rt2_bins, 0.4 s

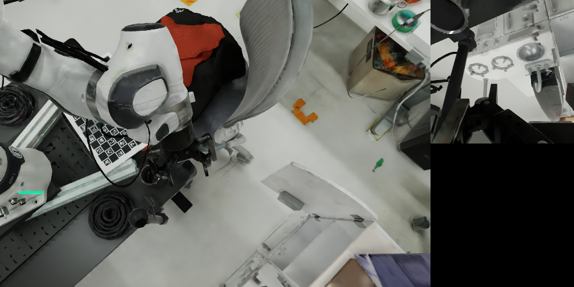R 295 314 299, 55 -28 -79, 42 91 -3, 80. Camera 392 309 950, -18 16 -97, 66 75 0

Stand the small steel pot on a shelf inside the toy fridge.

0 93 115 124 126 122 120 10
